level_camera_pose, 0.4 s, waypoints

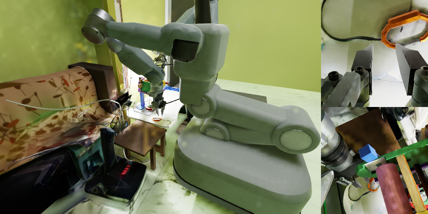R -40 265 1008, -39 70 -60, -69 22 69, 101. L -5 523 887, 8 98 19, -95 2 30, 23. Camera 567, 0 46 89, 100 1 0
R490566502461570440431522569101 L499631472508598519405502530023

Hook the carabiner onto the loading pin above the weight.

L499638473508598519404502529022
